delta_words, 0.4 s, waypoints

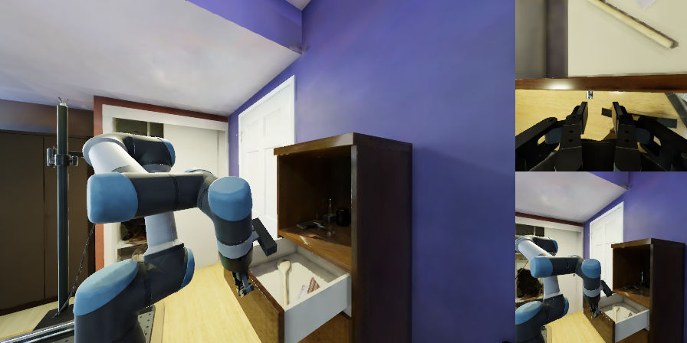R -47 292 425, 0 88 47, 45 42 -79, 30. Camera 497, 0 0 100, 100 0 0

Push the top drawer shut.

R right 1 down 10 tipaway 0 close 1
